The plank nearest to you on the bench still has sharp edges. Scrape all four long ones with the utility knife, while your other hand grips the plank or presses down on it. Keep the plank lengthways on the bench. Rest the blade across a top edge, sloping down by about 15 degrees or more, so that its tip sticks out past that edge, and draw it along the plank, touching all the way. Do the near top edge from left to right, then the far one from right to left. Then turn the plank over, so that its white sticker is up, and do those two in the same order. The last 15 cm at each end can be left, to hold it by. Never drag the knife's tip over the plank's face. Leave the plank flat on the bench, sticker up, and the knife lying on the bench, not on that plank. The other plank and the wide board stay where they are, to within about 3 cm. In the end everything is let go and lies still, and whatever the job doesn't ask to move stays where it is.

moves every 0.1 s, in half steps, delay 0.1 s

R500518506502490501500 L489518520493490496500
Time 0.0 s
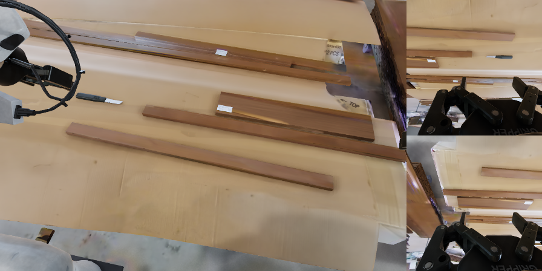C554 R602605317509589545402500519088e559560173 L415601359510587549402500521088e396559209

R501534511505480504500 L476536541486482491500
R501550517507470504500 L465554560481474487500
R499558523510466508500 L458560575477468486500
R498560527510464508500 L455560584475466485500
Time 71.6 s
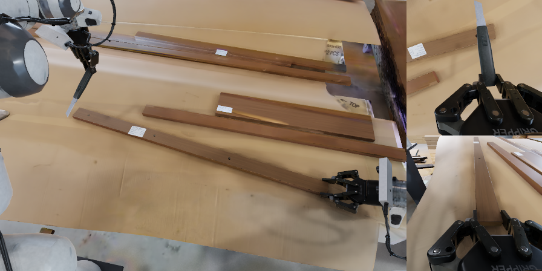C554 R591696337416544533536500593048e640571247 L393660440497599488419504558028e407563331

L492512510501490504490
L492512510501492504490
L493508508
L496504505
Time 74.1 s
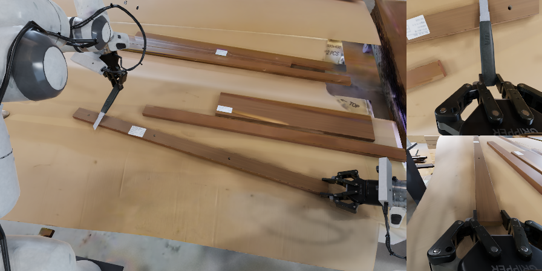C554 R591696337416544532536500593048e639570247 L414681439501600494416504554028e413566334

L595484441504494489490
L595488443503494491490
L587490447503494491490
L587492449503494491490
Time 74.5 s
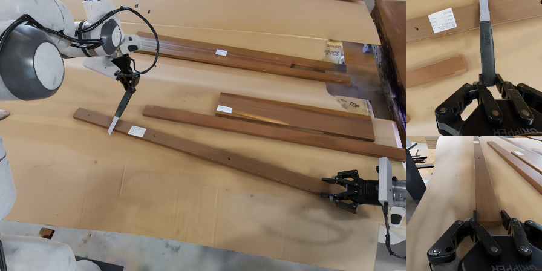C554 R591696337416544532536500593048e639570247 L428680433506600495415507552028e416561329

L587490447503494491490
L584490450503496491490
L587488449505496491490
L589488447505494491490
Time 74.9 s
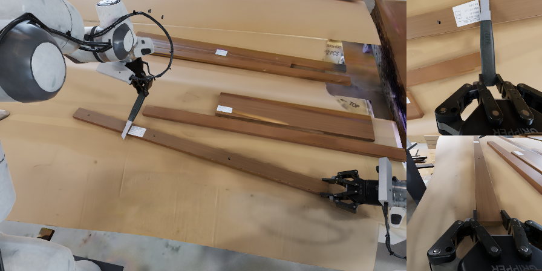C554 R591696337416544532536500593048e639570247 L441680428509599496414510550028e419558327

L584488450503494491490
L585488448503494491490
L585488448503494491490
L580488451504494493490
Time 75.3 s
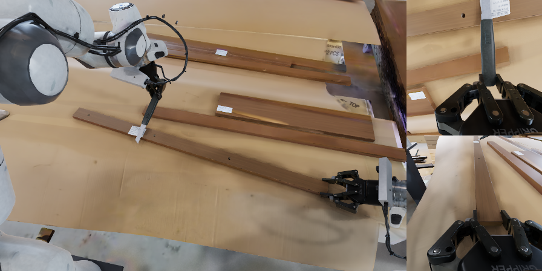C554 R591696337416544532536500593048e639570247 L454680424513599497413513548028e422556324

L585488448504494493490
L587486447505494491490
L582486449503494491490
L582486449503494491490
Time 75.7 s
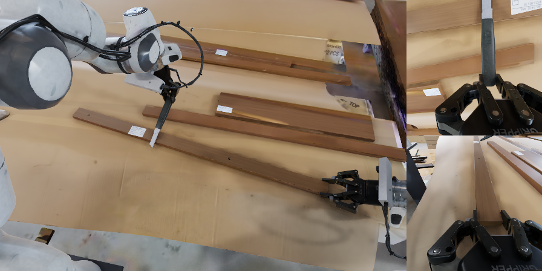C554 R591696337416544532536500593048e639570247 L467680419516599499413515547028e425555322

L580488449503494491490
L577488452505494491490
L580488449505494491490
L583488447505494491490
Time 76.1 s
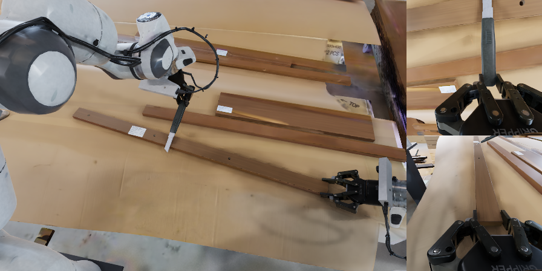C554 R591696337416544532536500593048e639570247 L480680414520598500412518545028e428554321

L578486450504494493490
L580486451504494493490
L580486451503492491490
L577486452503494491490
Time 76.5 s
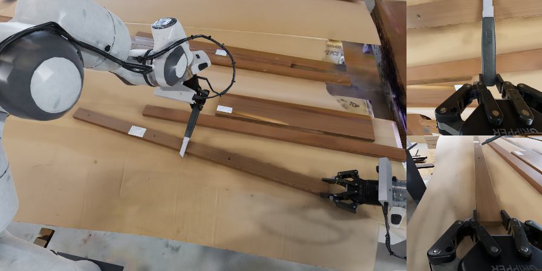C554 R591696337416544532536500593048e639570247 L493680409522597502412520543028e431554319

L577488452503494491490
L580488451505494491490
L576490454504494493490
L579492452505492491490
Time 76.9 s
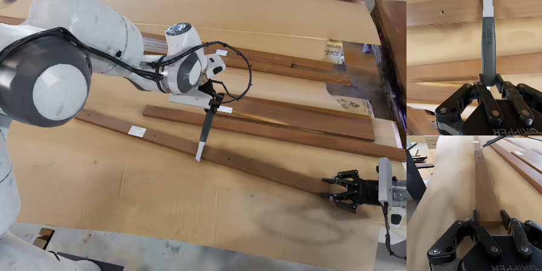C554 R591696337416544532536500593048e639570247 L506679404526596504412522541028e435554317

L581492453505492491490
L578494456503494491490
L580496457503494491490
L583498458503494491490
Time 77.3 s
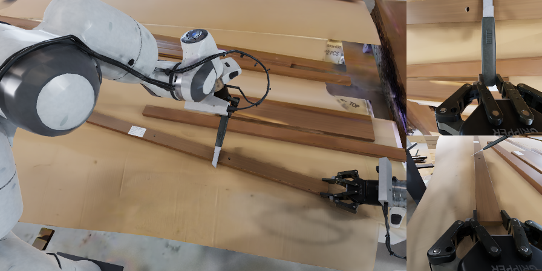C554 R591696337416544532536500593048e639570247 L518678398529596506411524539028e439554315

L580502463503494491490
L586504463503494491490
L590506464505492491490
L588504470505492491490
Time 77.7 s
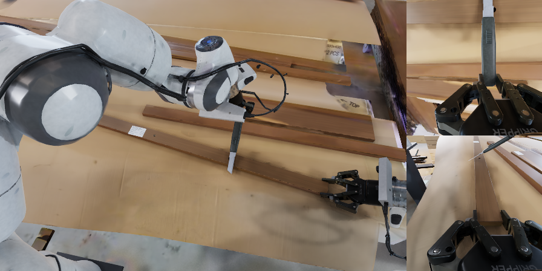C554 R591696337416544532536500593048e639570247 L530677392532594508411527537028e443555313

L592504471505494491490
L592504476505494491490
L587504480505494491490
L590504482507494492490
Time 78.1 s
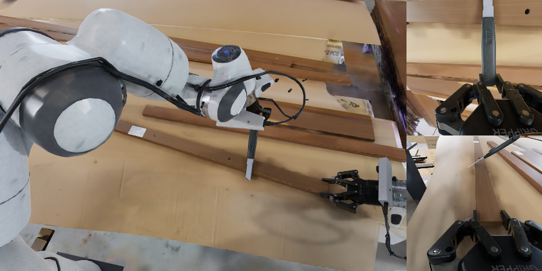C554 R591696337416544532536500593048e639570247 L543677385535593510411530535028e448556311

L593504480507494492490
L589504481506494494490
L592506478509494492490
L594506478509494492490
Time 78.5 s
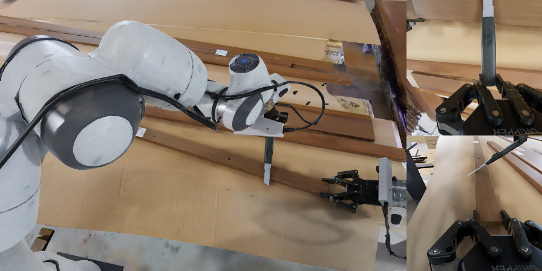C554 R591696337416544532536500593048e639570247 L555676380538591513411533532028e454559309

L589506481509496492490
L591506480509496492490
L595504481511494493490
L590504483511494493490
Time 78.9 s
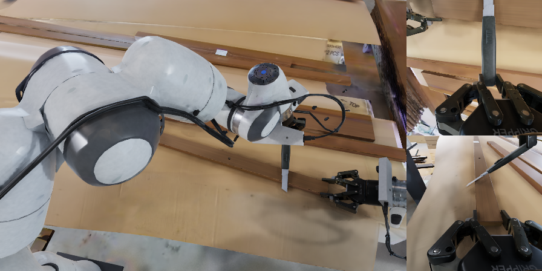C554 R591696337416544532536500593048e639570247 L568676375541590516411535530028e461563306

L575482485509510499490
L558460485508528503490
L530450487508540507490
L509446486507550511490
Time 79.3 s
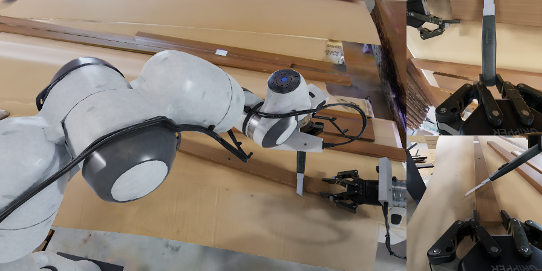C554 R591696337416544532536500593048e639570247 L579674371543589517413535535028e465565304

L492456479507554511490
L482460471509556511490
L478468465509558511490
L478474459511558512490
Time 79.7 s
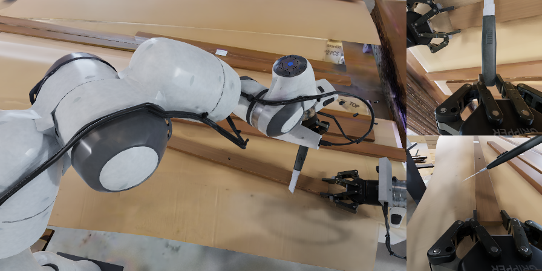C554 R591696337416544532536500593048e639570247 L580669368542590509423530556028e462564306

L479478455511558510490
L480480453512558508490
L478482453512558508490
L473484453514558509490
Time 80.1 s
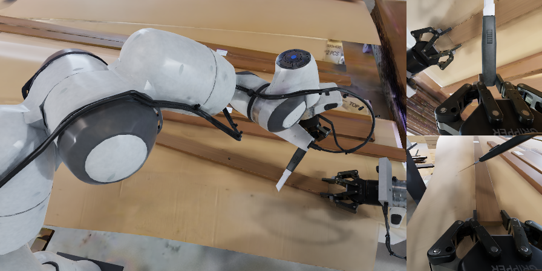C554 R591696337416544532536500593048e639570247 L579667363540592502440524576028e460562307

L471486453514558509490
L471486453514558509490
L472486451514558509490
L471484453514558509490
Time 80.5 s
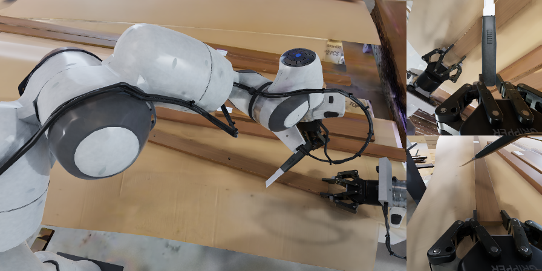C554 R591696337416544532536500593048e639570247 L579666357537593497462518591028e458562308

L473484455514554509490
L473486460514550509490
L473486466513542506490
L475488475509530505490
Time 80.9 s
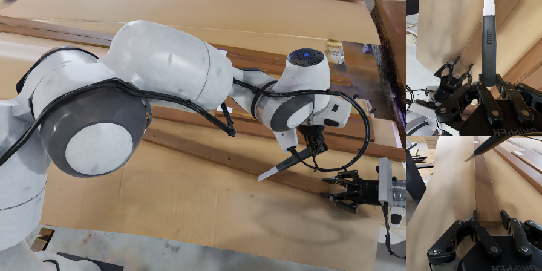C554 R591696337416544532536500593048e639570247 L578665352533594493485512598028e457561308

L476488477509528505490
L473490479509530505490
L475488475509532505490
L475488475509532505490
